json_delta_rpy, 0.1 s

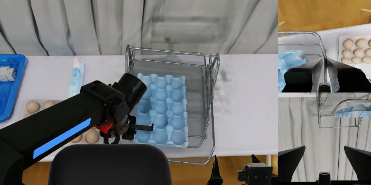R 250 -247 243, 99 2 -12, -2 100 1, 86. L 368 17 165, 28 -4 -96, 14 99 0, 9. Camera -7 -5 856, 59 -4 -80, -3 -100 3

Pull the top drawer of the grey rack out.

{"left": {"position": {"x": -6.2, "y": 1.4, "z": 0.1}, "rotation": {"roll": 0.0, "pitch": 0.2, "yaw": 0.0}, "grip": 0.00}}
